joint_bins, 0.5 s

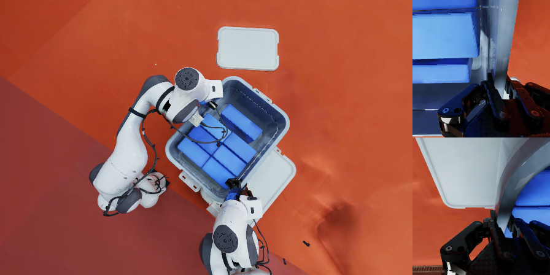R joints 42 -15 13 -99 -20 99 56, 359 3 578, 47 -2 -89, 3 100 0, 23. L joints -9 -8 6 -88 0 94 -4, 550 354 576, 24 -2 -97, 4 100 -1, 23. Camera 310 164 1394, 13 10 -99, 63 -77 0

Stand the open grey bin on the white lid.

126 87 117 91 134 130 114 1 117 124 111 124 134 127 101 0
